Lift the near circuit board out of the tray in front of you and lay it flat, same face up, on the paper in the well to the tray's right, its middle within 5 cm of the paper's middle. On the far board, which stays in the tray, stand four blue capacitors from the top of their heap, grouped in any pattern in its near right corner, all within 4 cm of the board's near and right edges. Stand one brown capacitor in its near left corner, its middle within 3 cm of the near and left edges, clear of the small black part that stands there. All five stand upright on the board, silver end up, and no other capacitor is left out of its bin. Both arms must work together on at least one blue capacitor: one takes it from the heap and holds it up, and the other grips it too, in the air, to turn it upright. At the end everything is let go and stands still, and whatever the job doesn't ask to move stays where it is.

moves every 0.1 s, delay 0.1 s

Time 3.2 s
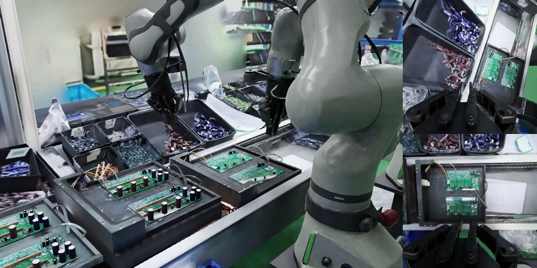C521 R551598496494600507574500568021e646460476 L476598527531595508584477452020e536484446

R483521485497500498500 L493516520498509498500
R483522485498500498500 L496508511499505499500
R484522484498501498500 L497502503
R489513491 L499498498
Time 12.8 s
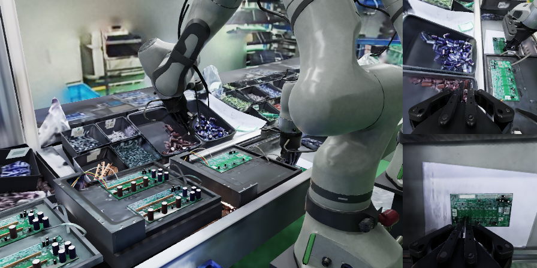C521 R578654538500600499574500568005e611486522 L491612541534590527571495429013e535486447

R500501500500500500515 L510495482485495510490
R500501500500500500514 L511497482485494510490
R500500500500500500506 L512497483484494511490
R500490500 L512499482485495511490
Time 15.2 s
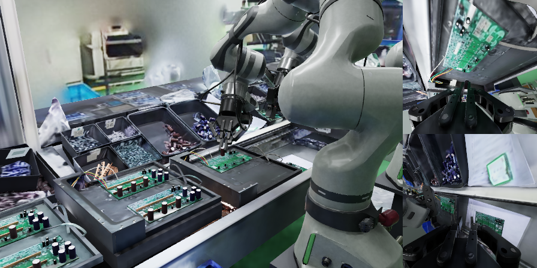C521 R564605570459580456555560558026e662480537 L517615505480570431595498470013e569496464

R491482515493498507500 L502508497497498503490
R493486511494499506500 L503507498498499502490
R495491506496499504500 L503506500
R496492505497499503500 L501506501
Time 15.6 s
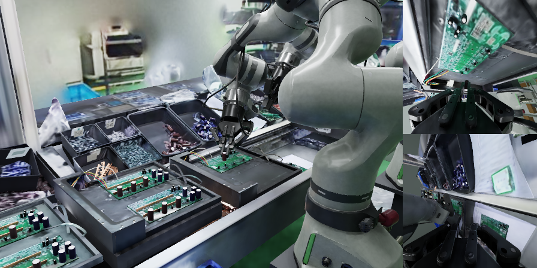C521 R561599576453571448548570553026e665486543 L518618504479566427596499472013e570500466

R496492505497499503500 L499507502
R496492505497499503500 L499508501
R497494504498499503500 L500508502
R497494504498499502500 L500506502
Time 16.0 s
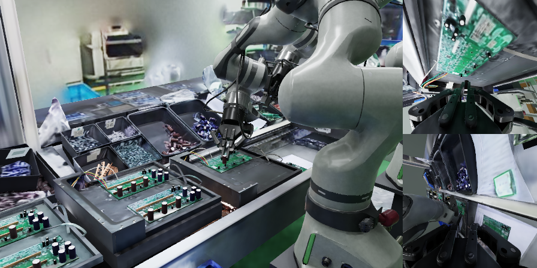C521 R560596578451568445545574551026e666489545 L518620503479566427596499472013e570501467

R496493503498500502500 L500506502
R496494504498500503500 L499507502
R498496502 L500505502
R499498500 L500503502
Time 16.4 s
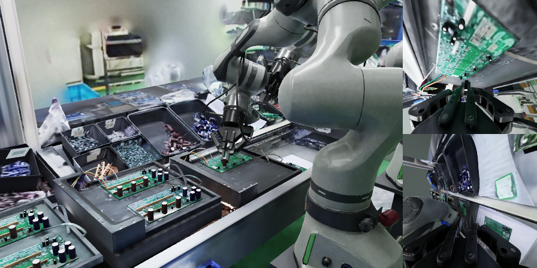C521 R559594580449565443543576549026e666490546 L518622503479566427596499472013e570502468

R499498499 L500501502
R499498498 L500501502
R499498498 L500501502
R499499499
hold
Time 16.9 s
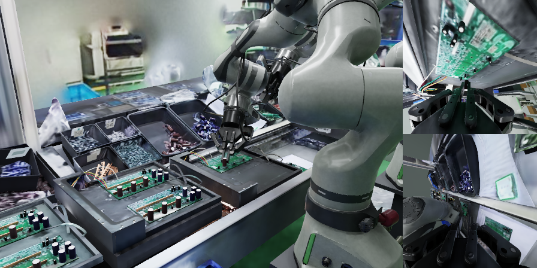C521 R558594580449565443542576549026e666490546 L518623504479566428596500472013e570503468

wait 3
L499503500
L498506501501500500490
L498507501
L499505500
L501502500
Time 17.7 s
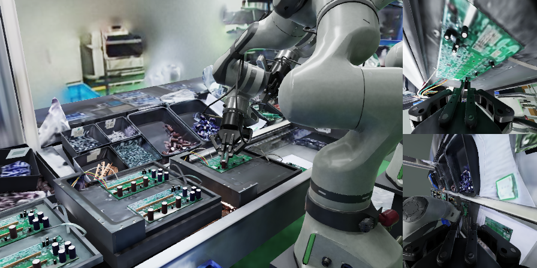C521 R558594580449564443542576549026e666490546 L518625504479566428596500472013e569504468

hold
L500500500501500500514
L500500499500500500509
L500500499500500500508
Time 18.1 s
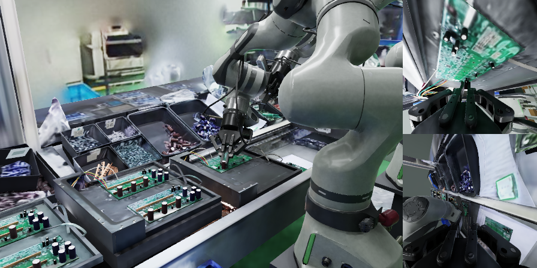C521 R558594580449564443542576549026e666490546 L518626504479567428596500472017e569504468

hold
L502493508
L505486515
L506481521502495501500
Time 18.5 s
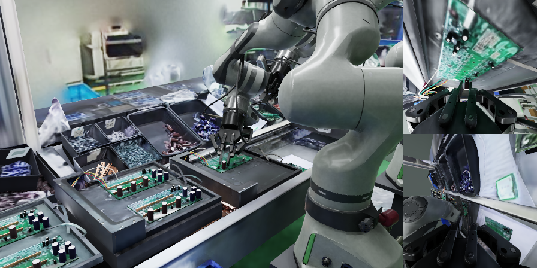C521 R558594580449564443542576549026e666490546 L518624506479567429596500472021e569504468

L505482521505491502500
L501487521508487503500
L502490520509485504500
L503492520509485505500
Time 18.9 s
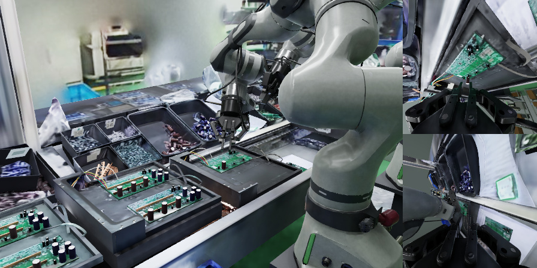C521 R558594580449564443542576549026e666490546 L520617515486573433599507487021e567503468

L503492521509485505500
L502492522509485504500
L501493522509485504500
L501494523509485505500
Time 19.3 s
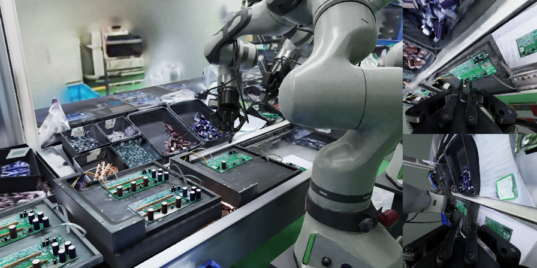C521 R558594580449564443542576549026e666490546 L521614525495581441598514512021e565503468

L502495523509485505500
L502495522509485504500
L500495522510485504500
L501496523510485505500
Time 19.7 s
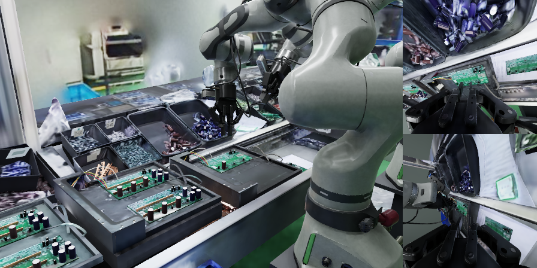C521 R558594580449564443542576549026e666490546 L521611536502589455590518539021e563502467

L502496522509485505500
L502497522509485505500
L501497523509485504500
L501497522509485504500
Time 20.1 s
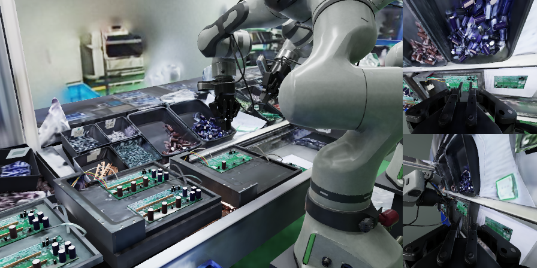C521 R558594580449564443542576549026e666490546 L521610545504594467579518559021e563500466

L501497522509485505500
L501498522510485505500
L502498522510485505500
L500500522509485505500
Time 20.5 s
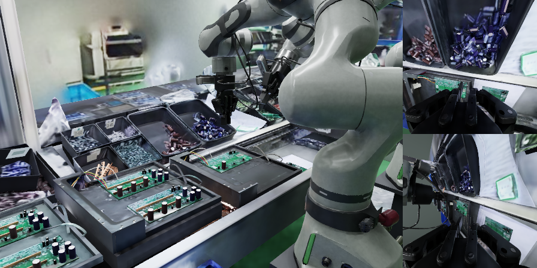C521 R558594580449564443542576549026e666490546 L522608555503598481562513578021e564499466

L500500522509486505500
L500501513505492503500
L500503510504493502500
L499502513505491503500
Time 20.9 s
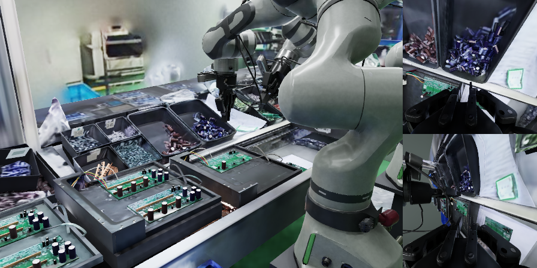C521 R558594580449564443542576549026e666490546 L522608563500600492547507588021e566499466

L500502515506491503500
L502502507503495502500
L499504504502498501500
L498506504501498501500
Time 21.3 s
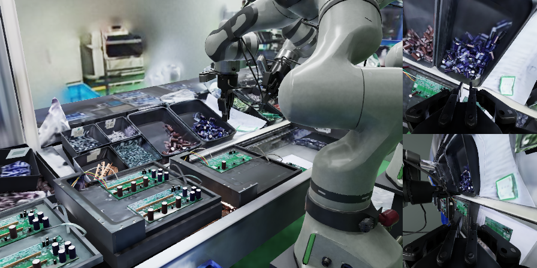C521 R558594580449564443542576549026e666490546 L522609567497600498538503593021e568499466

L499507505501498501500
L500507506501498501500
L500505506502498500500
L500506505
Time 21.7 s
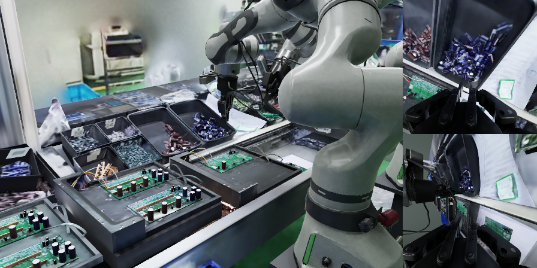C521 R558594580449564443542576549026e666490546 L522612569496600500535501594021e568501467

L500504503
L500502502
hold
hold
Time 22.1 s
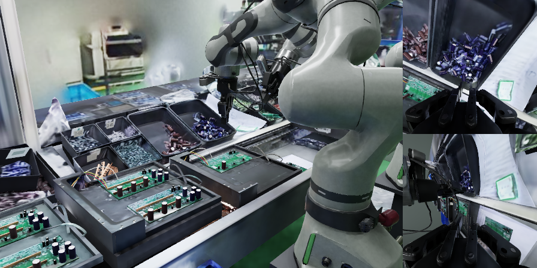C521 R558594580449564443542576549026e666490546 L522613570496600501535501594021e567503468

hold
L496502500497499500500
L491503501493499500500
L485505503489499500500
L484505504488499500500
L490503503493500500500
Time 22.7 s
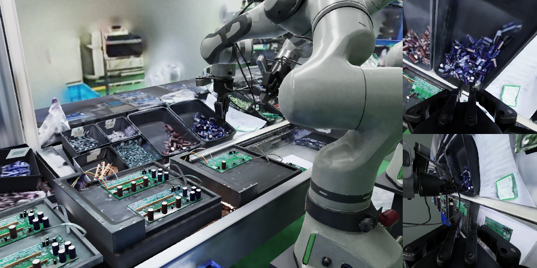C521 R558594580449564443542576549026e666490546 L518614570497599489533511594021e563510471

L494504502496500500500
L496506499497500500500
L496507500
L497507501
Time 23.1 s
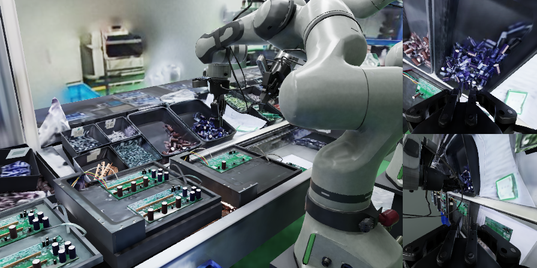C521 R558594580449564443542576549026e666490546 L515617570497599483533517593021e558519474

L500504499
L500505499
L499507498
L499507499
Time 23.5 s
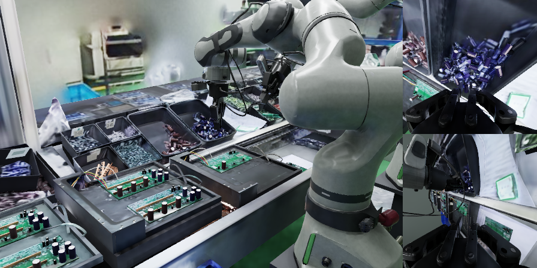C521 R558594580449564443542576549026e666490546 L515619570497598483533517593021e558521474

L500506499
L499503500499500500480
L499500500499500500480
L499499499500500501483
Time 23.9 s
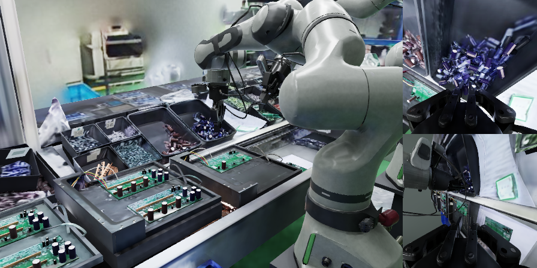C521 R558594580449564443542576549026e666490546 L515621570498598483533517593015e558522474

L499500498500500501489
L500500499500500501489
L499500499499500500489
hold
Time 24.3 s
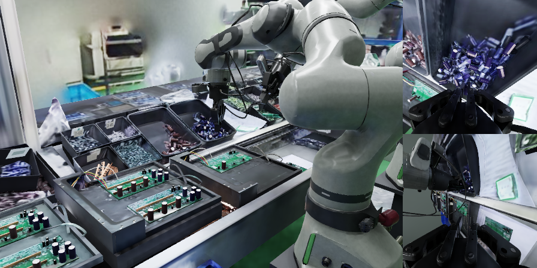C521 R558594580449564443542576549026e666490546 L515621570497598482533518593012e558522474

hold
hold
L501490500
L501480499
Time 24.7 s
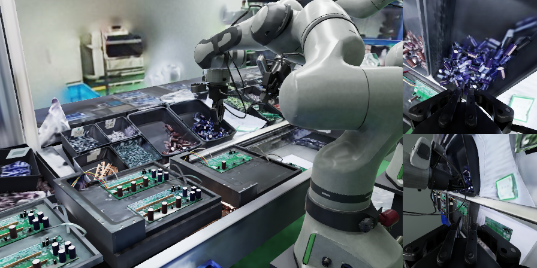C521 R558594580449564443542576549026e666490546 L514621570497598482533518593012e557521474

L501476493502494495490
L501480486503489491490
R493499491499502500500 L499489482504487489490
R485498483499504500500 L501491483504487489490
